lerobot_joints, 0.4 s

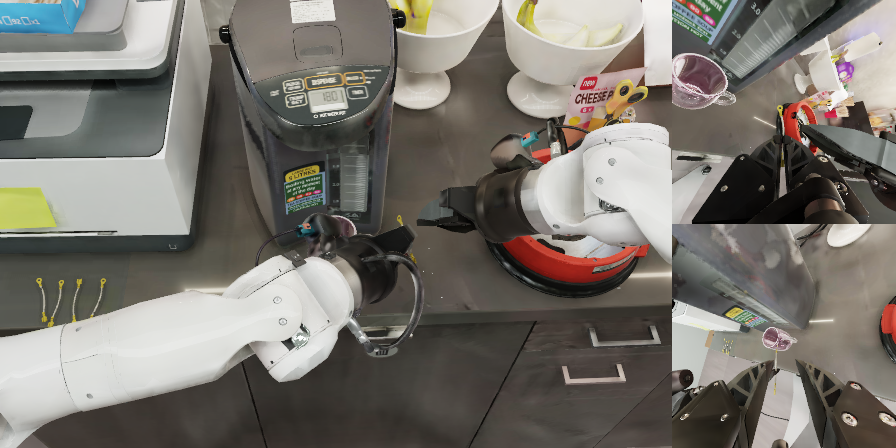R joints 38 -30 -42 -103 154 36 -16, 494 -135 175, 39 56 -73, 15 -82 -55, 25. L joints 14 -55 -5 -115 -146 -22 42, 469 -99 157, 63 -59 -51, 9 -59 80, 2. Camera 17 12 869, 57 -3 -82, -6 -100 0
{"right_j1.pos": 38.4, "right_j2.pos": -30.4, "right_j3.pos": -42.5, "right_j4.pos": -103.0, "right_j5.pos": 154.3, "right_j6.pos": 36.1, "right_j7.pos": -16.0, "right_grip.pos": 29, "left_j1.pos": 13.7, "left_j2.pos": -54.7, "left_j3.pos": -5.1, "left_j4.pos": -115.1, "left_j5.pos": -146.5, "left_j6.pos": -21.9, "left_j7.pos": 42.5, "left_grip.pos": 2}

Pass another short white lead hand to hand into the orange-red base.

{"right_j1.pos": 36.0, "right_j2.pos": -32.7, "right_j3.pos": -42.5, "right_j4.pos": -102.0, "right_j5.pos": 155.0, "right_j6.pos": 33.8, "right_j7.pos": -14.9, "right_grip.pos": 30, "left_j1.pos": 15.0, "left_j2.pos": -56.5, "left_j3.pos": -6.2, "left_j4.pos": -114.6, "left_j5.pos": -145.4, "left_j6.pos": -23.3, "left_j7.pos": 43.1, "left_grip.pos": 0}
